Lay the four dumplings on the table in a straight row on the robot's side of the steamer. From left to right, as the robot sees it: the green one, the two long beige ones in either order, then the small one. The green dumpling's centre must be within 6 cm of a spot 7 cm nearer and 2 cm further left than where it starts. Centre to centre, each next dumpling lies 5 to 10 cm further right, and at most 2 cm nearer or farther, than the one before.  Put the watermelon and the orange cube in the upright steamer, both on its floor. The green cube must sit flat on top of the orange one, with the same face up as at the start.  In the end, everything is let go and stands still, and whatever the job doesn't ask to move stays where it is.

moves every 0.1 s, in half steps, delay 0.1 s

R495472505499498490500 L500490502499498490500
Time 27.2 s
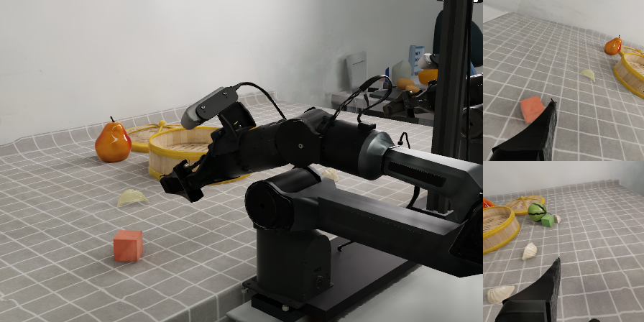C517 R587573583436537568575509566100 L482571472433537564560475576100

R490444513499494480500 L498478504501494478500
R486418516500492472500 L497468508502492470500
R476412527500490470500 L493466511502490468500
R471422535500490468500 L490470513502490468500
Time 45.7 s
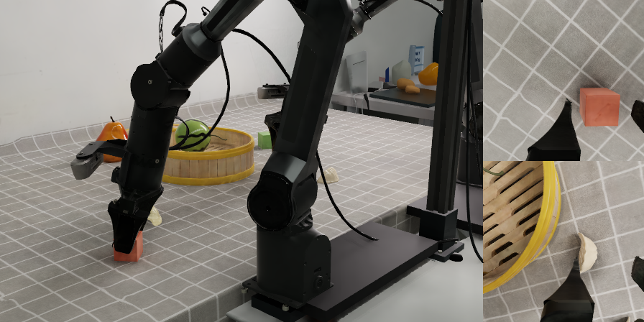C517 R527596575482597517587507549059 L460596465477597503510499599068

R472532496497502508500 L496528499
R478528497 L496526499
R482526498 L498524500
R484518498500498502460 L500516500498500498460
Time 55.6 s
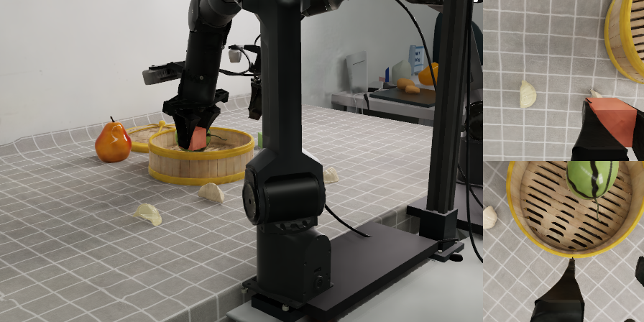C517 R509575581470595496502505600069 L479576526483597517566498575028

R522506563501478504500 L522494567496506499490
R520510565501478504500 L522494567498506500490
R520514565499478504500 L522496567498506502490
R520516563499478504500 L522498567498506502490
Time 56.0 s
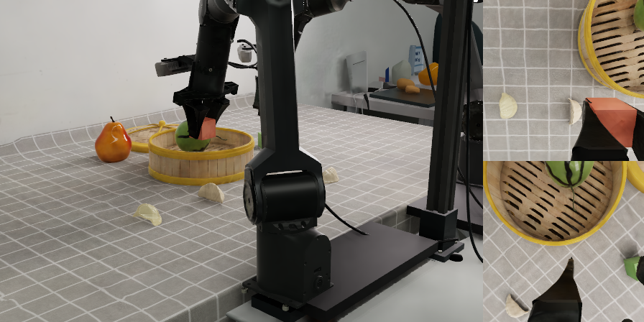C517 R513577592469595495490502599071 L483574538484597518569498572028

R520514561499480504500 L521502569
R521514559499480504500 L521506569498504502490
R519516559499480504500 L520514567
R519518557499480504500 L520520565498504500490
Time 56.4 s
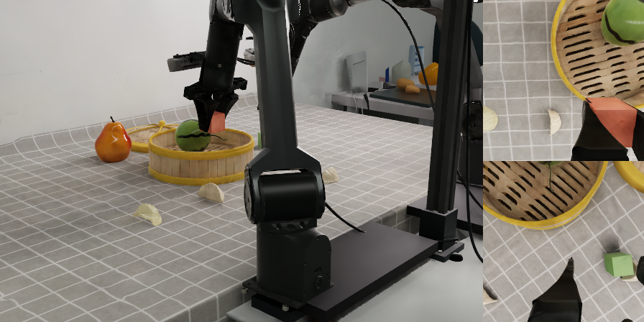C517 R517580604468595493480500598071 L487575551484597518572499570028

R516518550499484504500 L519530559
R513516544498486504500 L515538552
R510514534498488504500 L511546538
R509510527498490504500 L509548525
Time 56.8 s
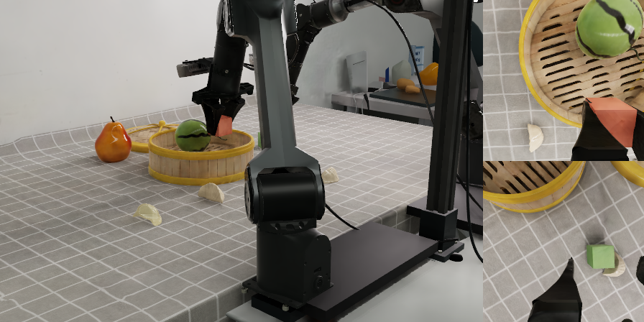C517 R520584613468594492472498596071 L491580560485597518573499568028

R504504515496492503500 L502534514
R499498504496496503500 L498530514
R496494498496498503500 L497528510
R497494494 L497528508
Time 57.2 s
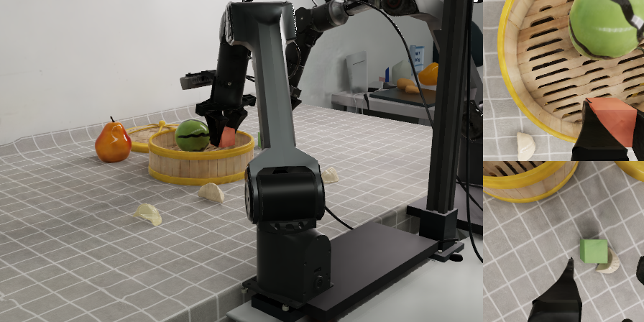C517 R521586616468594492469498595071 L492586563485598517573499569028

R497494494 L498530504
R497494496 L498526502
R499494496 L496526501
R498496498 L496520501
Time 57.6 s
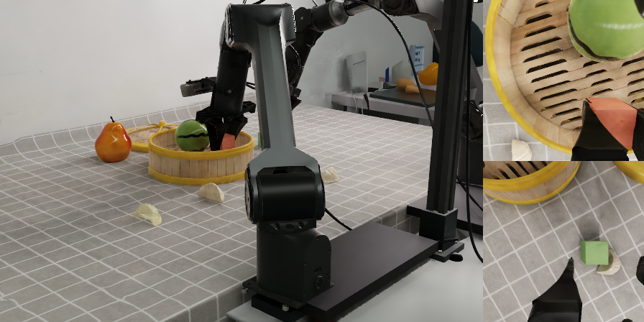C517 R520586616467594490469499595071 L492589563485597517573499569028

L496520501
L496520501
L496518499
L496514499
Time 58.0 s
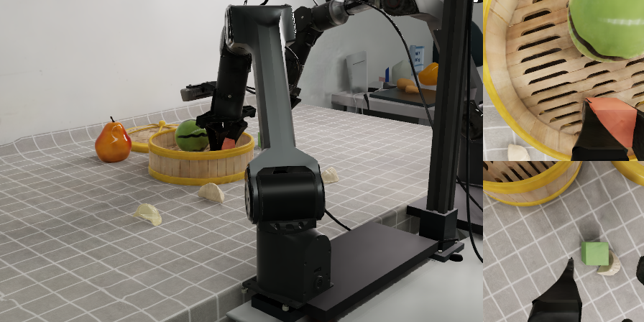C517 R520585616466594490469499595071 L492592563485597517573499569028

L496510499
L496506501
L496506501
L496506499
L498504500
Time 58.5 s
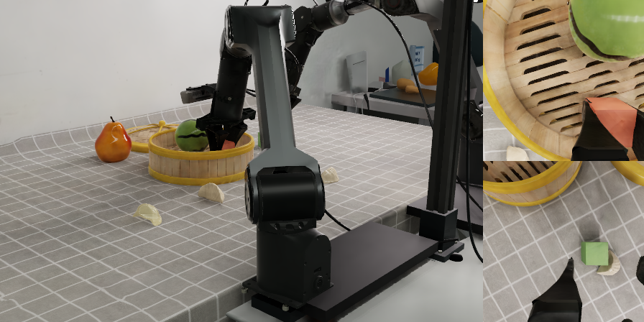C517 R520585616466594490469499595071 L492593563485597517573499569028

L498504500
hold
hold
hold
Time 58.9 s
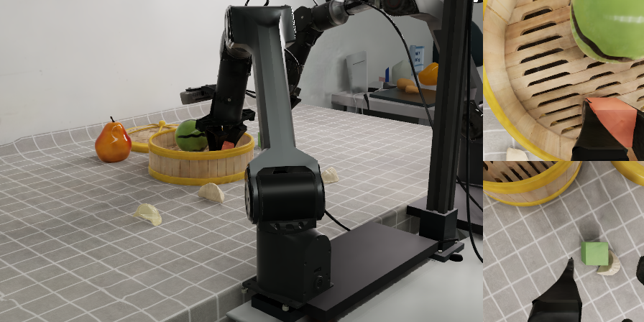C517 R520585616466594490469499595071 L491593563485597517573499569028

R496518498500502500495 L500500500500500500524
R490534497498502500495 L500500500500500500524
R487548494498504500488 L500472500500500500520
R485554492498506500490 L500444498
R485548494500504500488 L494422483500498500505
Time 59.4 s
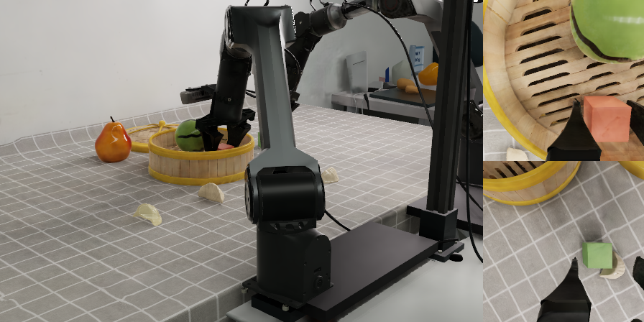C517 R520589616467594489470501595061 L491592563484597518572499569051

R485538492500502500493 L490410468500496498505
R487530494 L487414462
R489528493 L480428453502494496505
R489530495 L473444442501492494505
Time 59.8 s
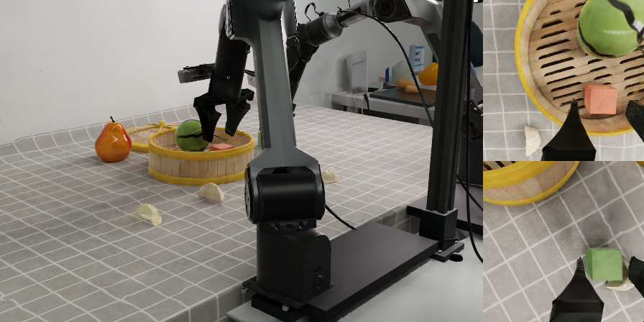C517 R518595615467594488471502596052 L489579559484597518571499570057

R489528495 L472462432501490494507
R489526493 L471472428499490494505
R493518493502498500460 L473478430501488496507
R495512493502498500460 L470480434502488496505
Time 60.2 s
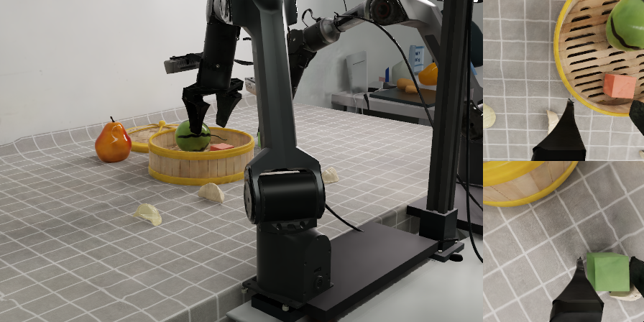C517 R517598615467594488471502596045 L485575549485598515567499574065

R497506496502500500461 L470482436504488497507
R499504496502500500473 L470486436505488495505
R499502496502500500473 L470488436505486495507
R499502496502500500473 L470490434505486495505
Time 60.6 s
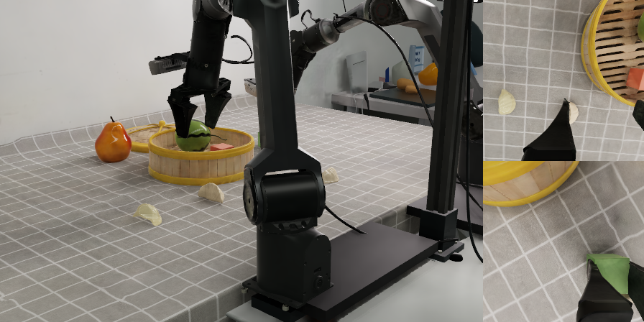C517 R517598615467594488470501596027 L480573538485598514561498579073

R499482496 L470492434504484497507
R501462496504500502490 L470494434504484497505
R499434494503502504490 L470496436506484497507
R497410494505504507490 L472496438506484497505
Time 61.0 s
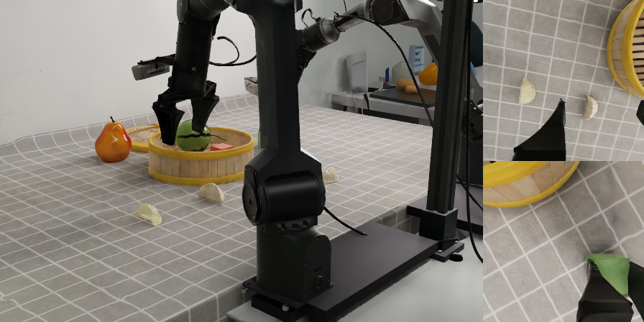C517 R516596615466593489471501596027 L475573526486598513554496584082

R497428494505504505490 L481494459504488497500
R494430483505502505490 L481494459504488497505
R490428470505500505490 L480494455504488497505
R490438470 L483494460504490497500
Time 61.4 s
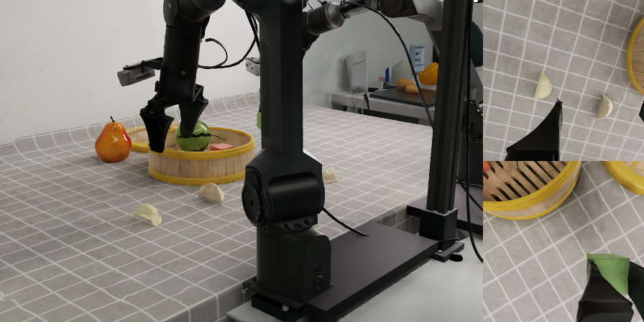C517 R515584613463592491473498596027 L470574517486598513546494589089

R492456481 L480494455504486499500
R497476492 L476494449504484499500
R500488498 L472496438506480497508
R500490500 L470496434506478497508
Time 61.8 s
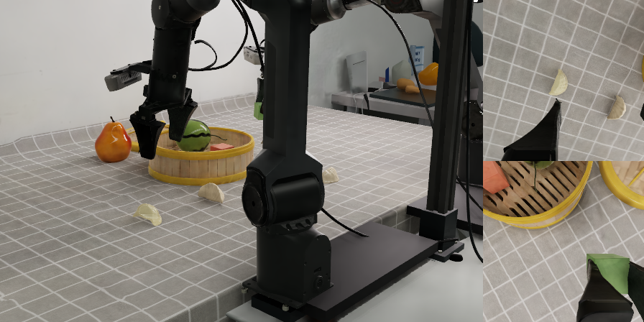C517 R514580610462592491472498596027 L467574509486598513539494592091

R500490500 L470496434506478497507
R500492500 L470496436504476497500
R500492500 L471496440504478499500
R500494500 L477496447504480499500
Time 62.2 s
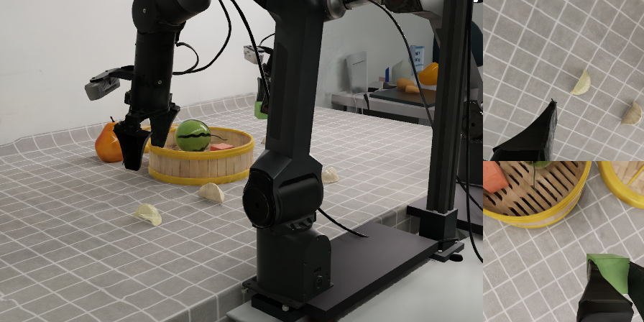C517 R514579611462592492472497596027 L461574498486598512526492596099

L483496458504484499500
L486496466504486499500
L487496472504488501500
L489494478504490501500
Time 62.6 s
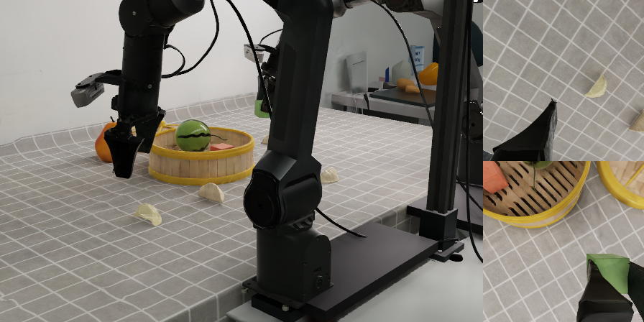C517 R514579611462592492472496596027 L458575490485598511516491598099

L492494483504492501500
L492494485504494501500
L494494485504494501500
L494496485504494501500
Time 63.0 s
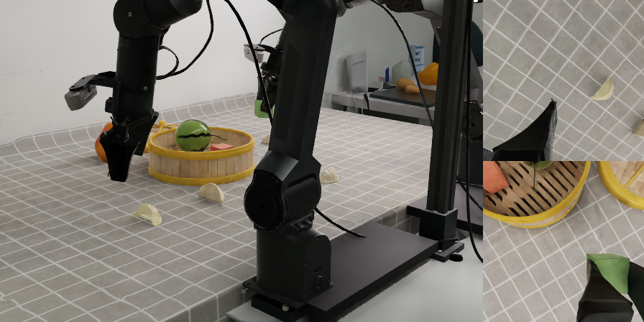C517 R514579611462592492472496596027 L456575486485598510511491599099

L494496485504494501500
L495494491504496501500
L499494496
L500494500
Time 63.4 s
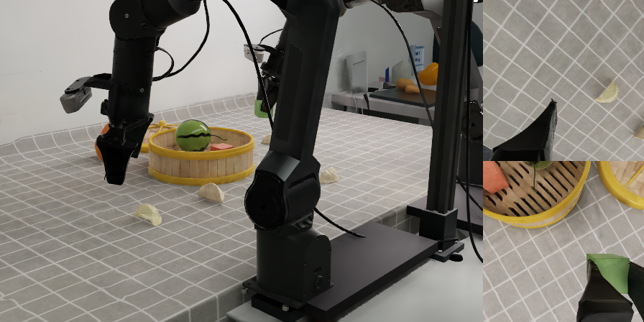C517 R514579611462592492472496596027 L455575484484598510508491599099

L502494502
L502494502
L502494502
L500494502
hold
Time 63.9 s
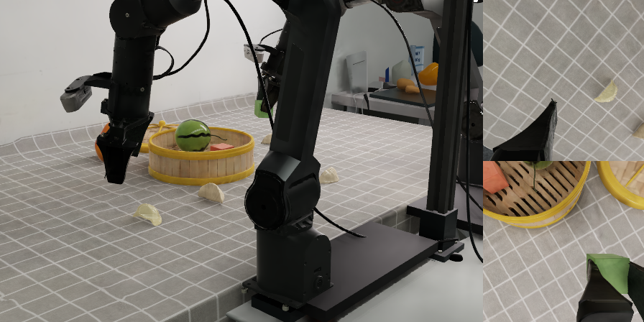C517 R514579611462592492472496596027 L456575484484598511508490599099

hold
hold
R492488481500496502490
R482476463501494504490
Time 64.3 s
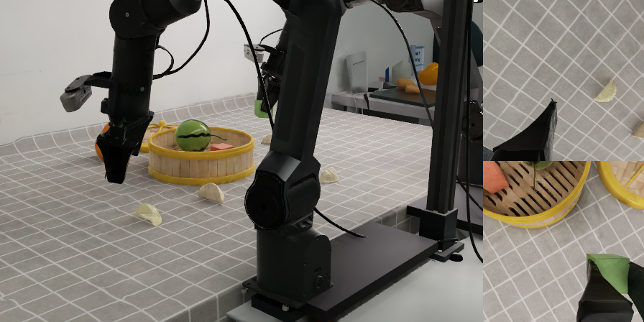C517 R514578610462592492472496596027 L456574484484598512508489599099

R475470444501492504490
R472472436501490504490
R472482432501490504490
R472488432500490502490
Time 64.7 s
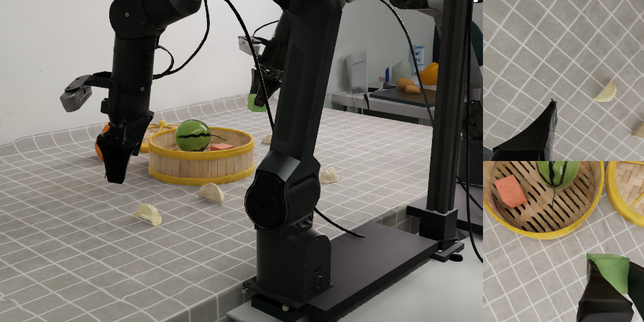C517 R510573602460591492467494594027 L456574484484598512508489599099

R472492434500490502490
R468494435501492504490
R468496435502492502490
R466498435502492502490
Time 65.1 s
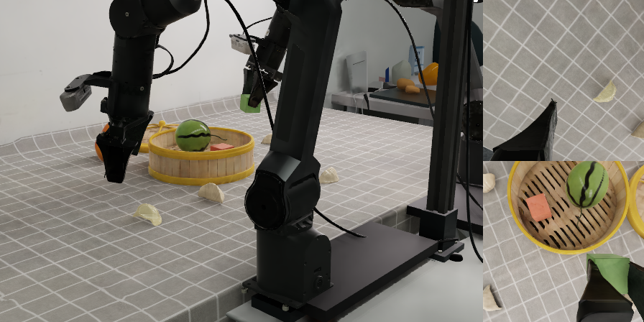C517 R505571588460591488460494591027 L455574485484598512508489599099

R464500437500492500490
R461500439500492500490
R459502438500492500490
R464510437499490496490
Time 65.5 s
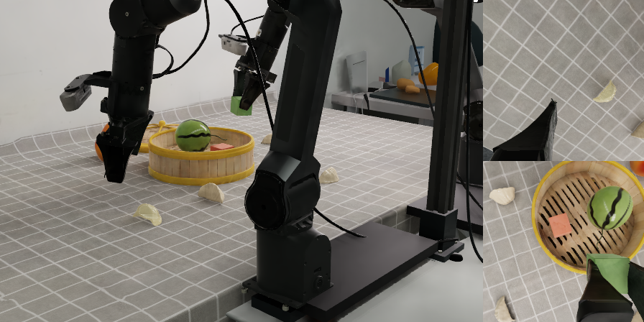C517 R499570577460591486455494589027 L455574485484598512508489599099

R466518437497490494490
R467522439497490492490
R471526446499492492490
R476528455499492492490
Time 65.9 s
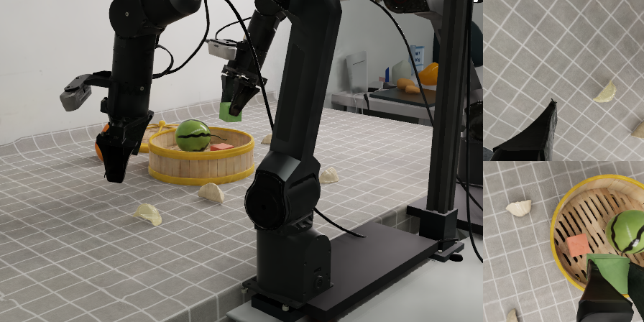C517 R495572567464592483450496586027 L455574485484598512508489599099

R483522472499496494490
R486526480499496494490
R488528484
R489528489
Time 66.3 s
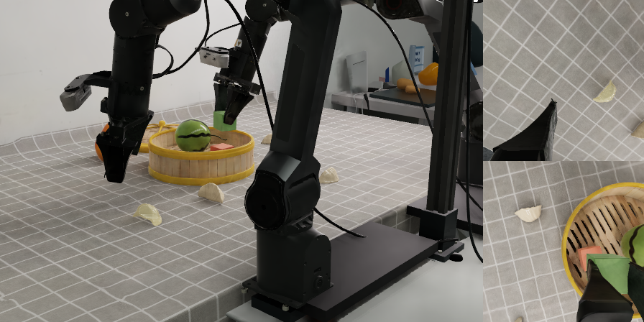C517 R492575561467593481447499585027 L455574485484598512508489599099

R491528493501498496490
R492526497
R492526501
R492520503
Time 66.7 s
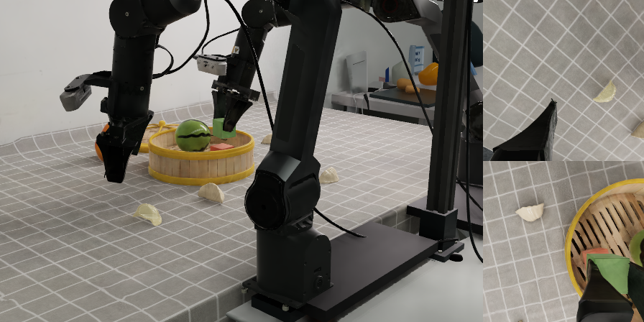C517 R492578560470593480446500584027 L455574485484598512508489599099

R492522503
R494528503500502498490
R494528503
R496524503
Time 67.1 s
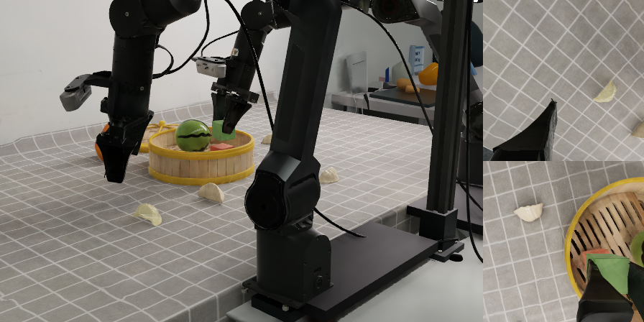C517 R492579560470593480446501584027 L455574485484598512508489599099

R496518503
R496514503
R494514503
R494514503
R496512503
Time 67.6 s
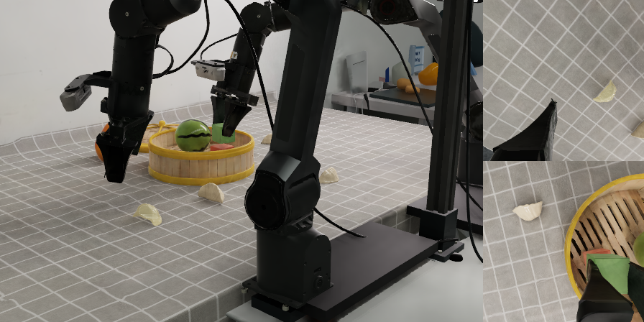C517 R492581560471594480446501584027 L455574485484598512508489599099

R498508502
hold
hold
hold
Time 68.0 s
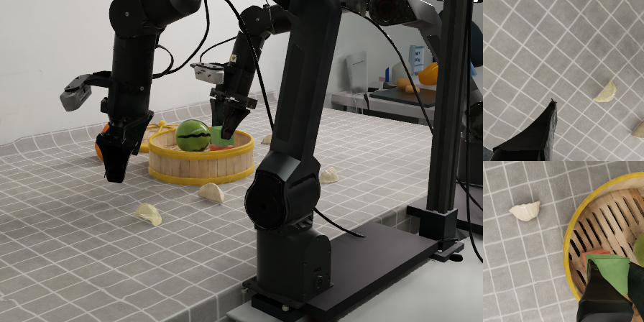C517 R491582560470594481447501585027 L455574485484598512508489599099

hold
R500500500500500500524 L518504514500512500500
R500498500500500500524 L537506527500526500500
R500472500501500504520 L553510539500540500500
R500446502501502508500 L563512546498546500500
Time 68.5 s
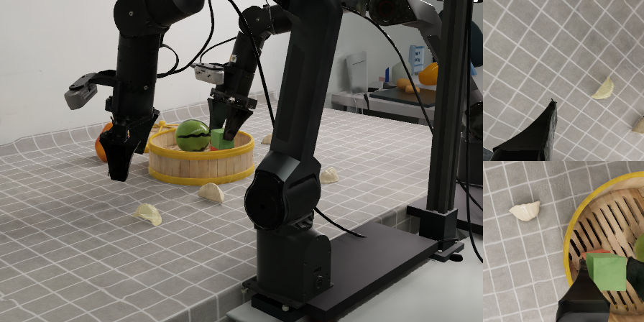C517 R491582560470594481447501585048 L458574487485598513515489598099

R509428521502508512500 L562514548500548502500
R521416539502514514500 L560512548500546502500
R520434535503512510500 L542510534502532502500
R526462550501516508505 L542510534502534502495
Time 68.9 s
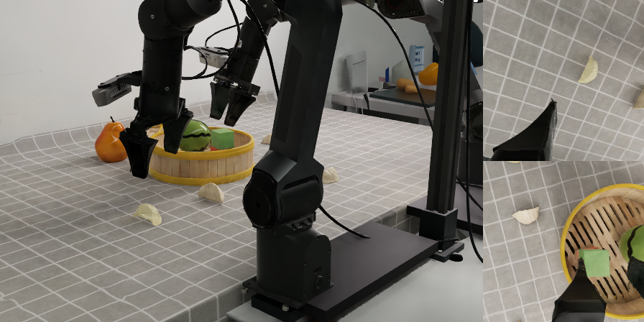C517 R492573563465592483449496586050 L468576494488598515540490591099

R529484556501520506505 L548510538502538502495
R534496567501522506506 L557512546499546504495
R531498571503524508500 L560512548499548504500
R529500572503524508505 L561514546500548502500
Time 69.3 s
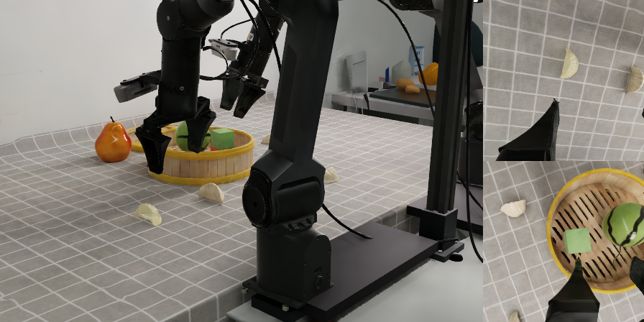C517 R497572571462591487458495591056 L475576500491598518558491581094

R529502570503524506500 L561518546500550502500
R529506570501524506500 L561518546500550502500
R530508568501524504500 L562518548500550502500
R532508569502524502506 L562516550500548502495
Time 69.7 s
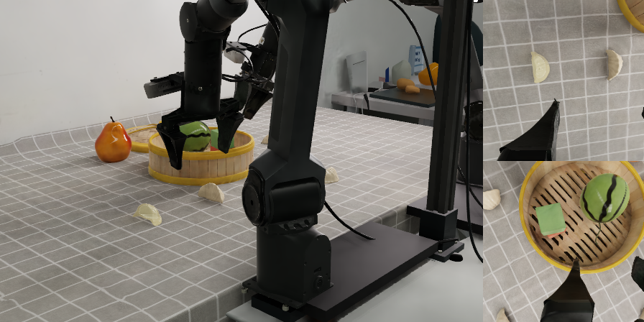C517 R503575582459591494470493595060 L485577507495598520578492562093

R532508567502526502506 L562514552501548504495
R532508569500526500506 L562514554501548504495
R531510571500524498500 L562514554502548502500
R533510571501524496500 L562514552502546502500
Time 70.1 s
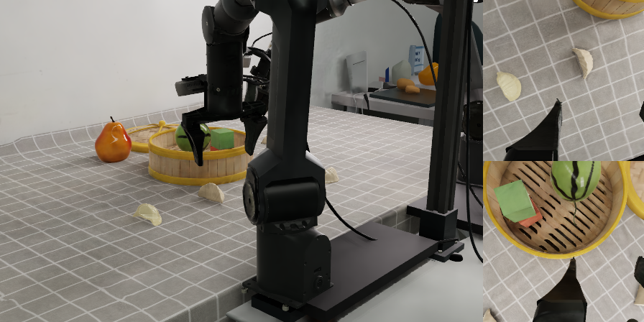C517 R508578592459591499483493598067 L495579514499598521592493539087

R534514569499524494500 L562514552504546502500
R536520569497524492505 L562512552504544502500
R536522569495524489505 L562512552504544502500
R536520569495524489505 L564512553502542502495
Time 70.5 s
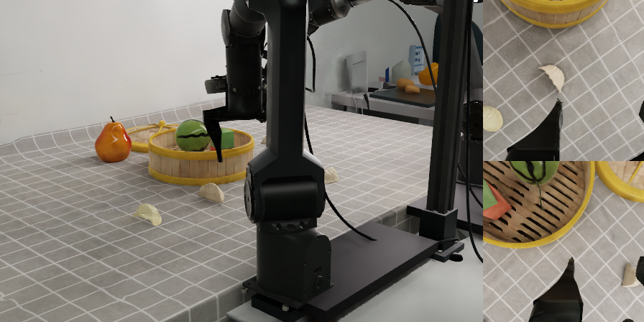C517 R513581603462593503495494600071 L505581522503598521599494514086

R536514567495522489500 L564514551502542502495
R536512565494522487500 L566514551502542502495
R536512565494522487500 L564514549502540502500
R533510559494520487500 L567514547502540502500
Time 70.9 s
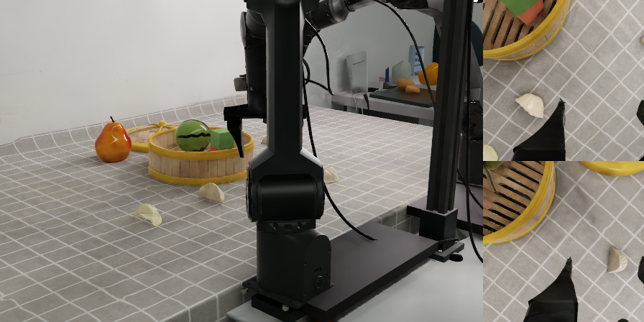C517 R518584614469595506507496600075 L514582530507597521599495491081

R530508552493518489500 L567514545502538502500
R525504543493514491500 L567516545502538502500
R523502537493512493500 L565516543500536502500
R517498524495508495500 L565516543500534502500
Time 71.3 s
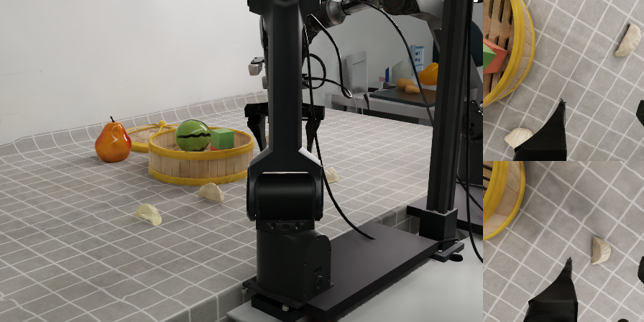C517 R522587622475597505516499599075 L524583539510597522595497470080

R510496513499504496500 L565514541500534502500
R505494507 L564514538500532502500
R504494502 L558514534500528502500
R502492502 L547514524500522502500
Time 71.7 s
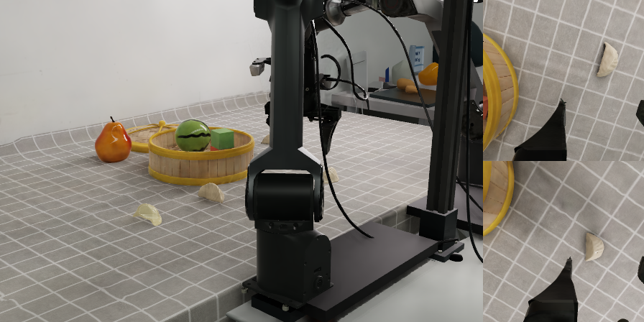C517 R524587624476597505518499598075 L534584546512597521588499453080

R502494500 L538514519498518502500
R502494502 L532512514498514502500
L529510512498512500500
L525510509498510500500
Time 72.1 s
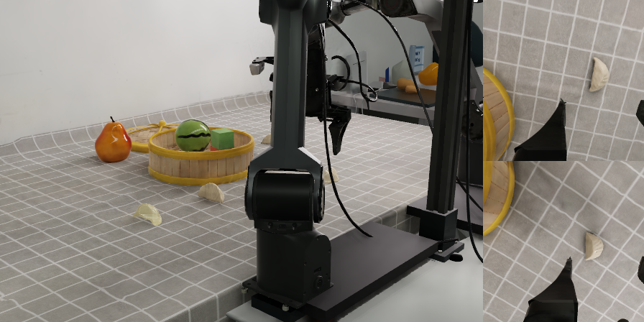C517 R524587624477597505518499598075 L539585550514597520584500445080

L523510509498510500500
L523510507498508500500
L523510507498508500500
L523510507498508500500
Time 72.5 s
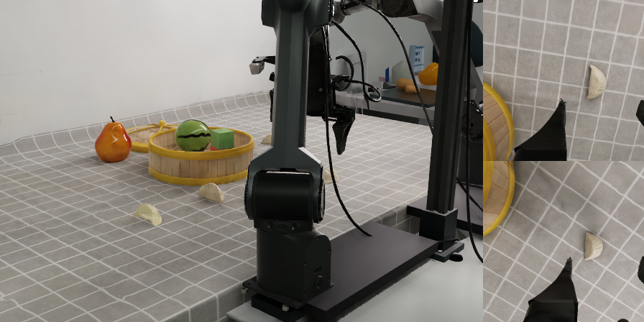C517 R524587624477597505518500598075 L542586552514597520581500442080

L518510504498506500500
L512510500
L508508497
L509508495
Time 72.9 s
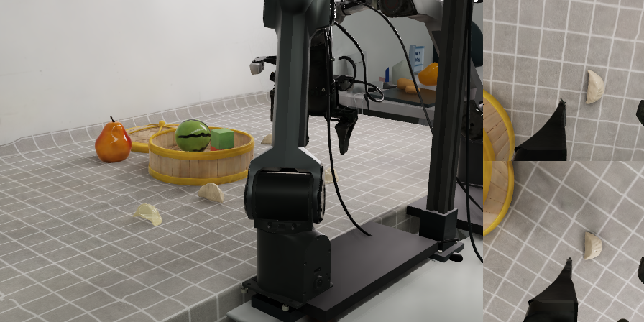C517 R524587624477597505518500598075 L543586553515597520580500440080

L508508497
L508508497
L508508497
L504504497
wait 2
